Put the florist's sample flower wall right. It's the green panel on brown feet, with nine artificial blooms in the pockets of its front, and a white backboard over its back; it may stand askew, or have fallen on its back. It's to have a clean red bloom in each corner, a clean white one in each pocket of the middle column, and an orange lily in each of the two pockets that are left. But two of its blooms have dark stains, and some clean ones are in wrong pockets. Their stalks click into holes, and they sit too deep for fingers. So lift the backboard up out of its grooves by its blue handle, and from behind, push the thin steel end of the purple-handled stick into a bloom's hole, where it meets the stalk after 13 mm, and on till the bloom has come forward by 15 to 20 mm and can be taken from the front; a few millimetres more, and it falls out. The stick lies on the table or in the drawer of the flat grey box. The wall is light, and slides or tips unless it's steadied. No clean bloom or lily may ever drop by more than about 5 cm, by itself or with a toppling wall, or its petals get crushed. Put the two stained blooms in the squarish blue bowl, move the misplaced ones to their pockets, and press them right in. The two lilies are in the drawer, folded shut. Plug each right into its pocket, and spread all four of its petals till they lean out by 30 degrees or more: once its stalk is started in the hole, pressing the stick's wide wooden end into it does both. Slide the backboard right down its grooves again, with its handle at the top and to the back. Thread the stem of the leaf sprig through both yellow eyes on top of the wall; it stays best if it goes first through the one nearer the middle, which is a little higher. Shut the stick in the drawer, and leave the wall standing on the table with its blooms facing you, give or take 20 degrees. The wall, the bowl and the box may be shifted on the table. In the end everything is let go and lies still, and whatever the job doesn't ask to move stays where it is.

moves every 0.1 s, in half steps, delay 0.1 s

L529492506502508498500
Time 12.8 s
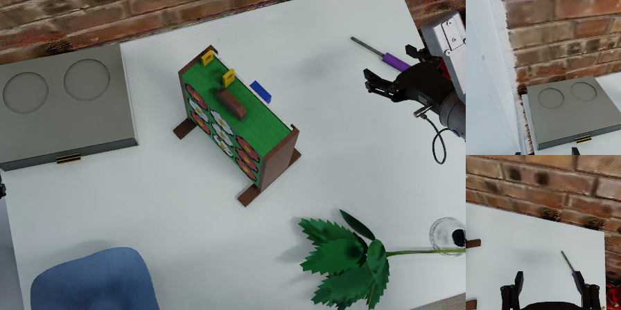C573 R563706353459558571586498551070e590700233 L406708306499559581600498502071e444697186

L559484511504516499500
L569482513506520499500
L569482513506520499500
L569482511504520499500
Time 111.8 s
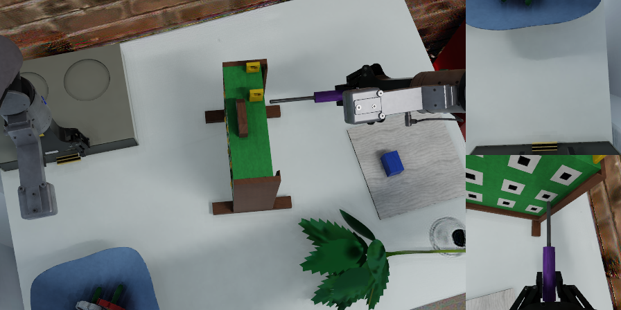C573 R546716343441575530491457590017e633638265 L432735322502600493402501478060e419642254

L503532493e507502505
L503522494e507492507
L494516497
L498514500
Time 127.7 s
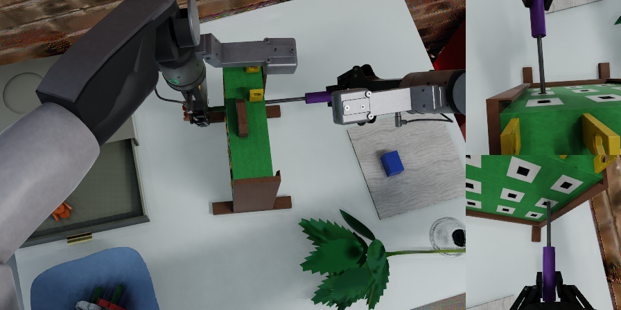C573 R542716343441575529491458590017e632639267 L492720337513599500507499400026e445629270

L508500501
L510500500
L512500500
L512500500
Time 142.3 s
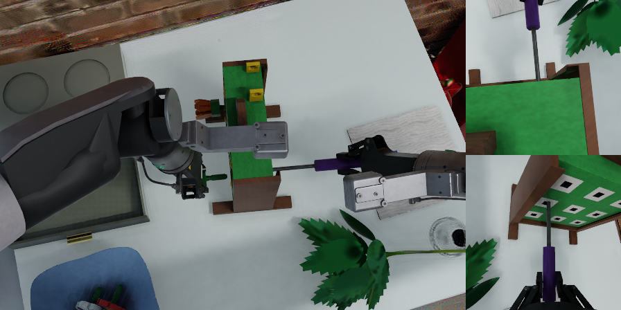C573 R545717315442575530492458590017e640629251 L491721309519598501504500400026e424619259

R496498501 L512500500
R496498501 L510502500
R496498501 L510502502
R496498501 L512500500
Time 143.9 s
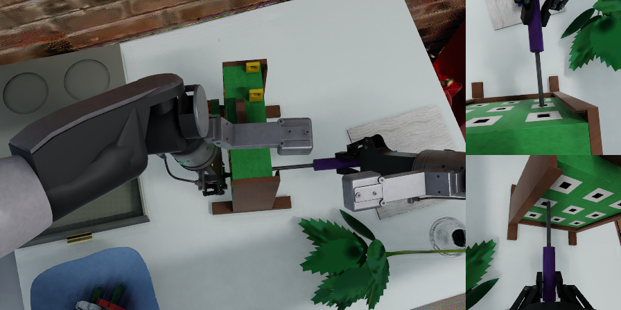C573 R544716315441575530492457590017e639629251 L498721310519598501505501400026e429620262

L507502497
L507502495
L505502495
L505502495
L505502497
L505502497500500500514
L505502495500500500507
L505500495
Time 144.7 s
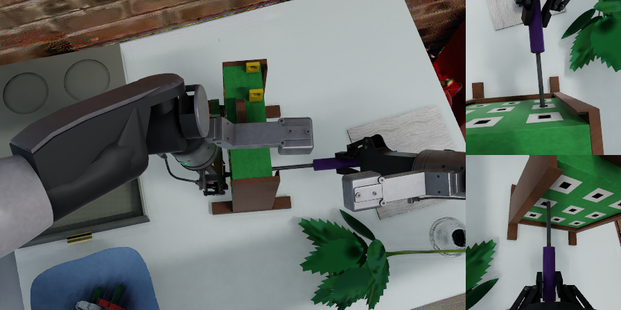C573 R544716315441575530492457590017e639629251 L498721310519598502505501400028e429620262

L505500497
hold
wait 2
L489500496
L474498495
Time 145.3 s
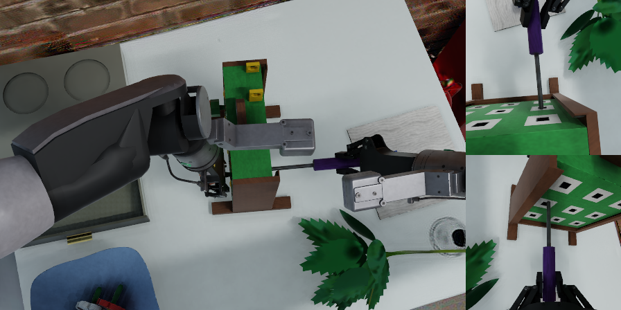C573 R544716315441575530492457590017e640629251 L499721310519598501505501400032e429620262

R524500502 L468472498500500500509
R546500505 L470446498500500500509
R545466533506494499490 L474434507501498496511
R524428555512484502490 L479432512501494494507
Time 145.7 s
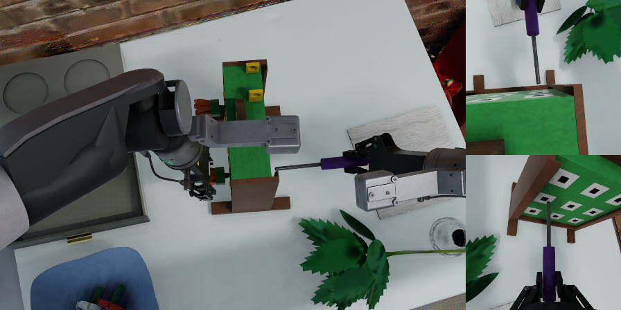C573 R548715316439574529490457590017e640627249 L493714309519598500505499400041e425616259

R510402575520482504490 L487430526499482486500
R512402576520482502490 L497426536498474479500
R509400573518480503490 L495426546498472477500
R506400574517482505490 L497426546499472475500e473514481
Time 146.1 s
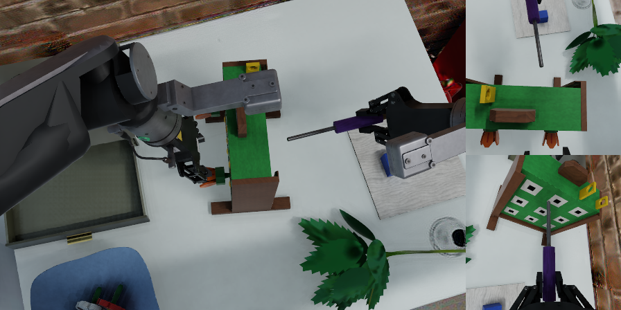C573 R550696327434570526477447582017e640628249 L492700314530595501518496402046e420613254

R492414566516486503490 L495428548499472475500e475516483
R478426555514486503490 L500430543497472475500
R453454532507490503490 L512436543499480484500
R438478517504496501490 L523442543500486488500
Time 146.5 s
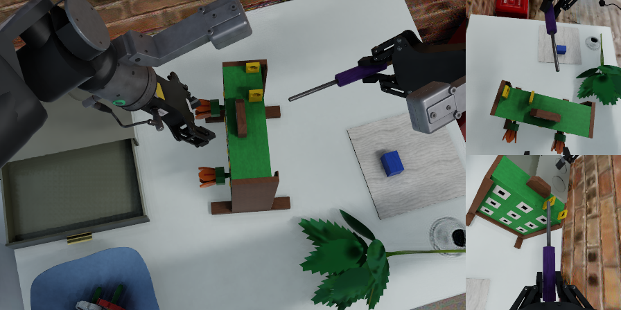C573 R546680339429566525470439573017e638631255 L492686322545589507535489407046e417614252

R444492504 L525456531500492492500
R442496497 L529462532
R436504496 L540460534
R430506491 L544458535
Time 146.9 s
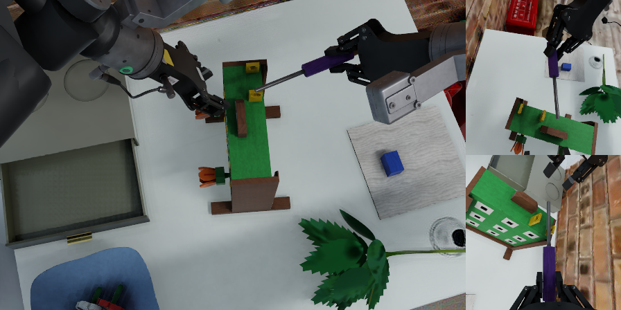C573 R534679340429565525469438572017e635634263 L498677329549587508539487409046e421613255

R452506493 L530470524
R462506495e486524518 L512486512
R466506498e486524518 L501496504
R465510493
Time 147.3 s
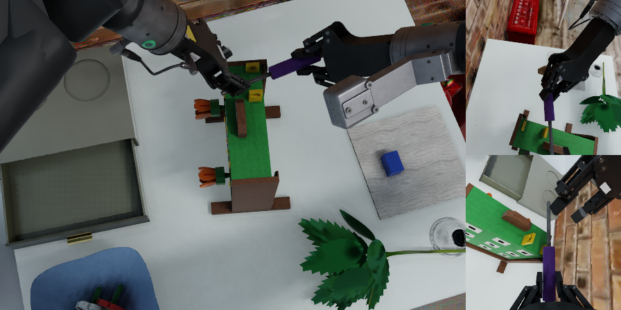C573 R525679339429565525469438572017e632637268 L503672333549587509539487409046e427610259

R474508497
R480504498
R484504499
R486504499
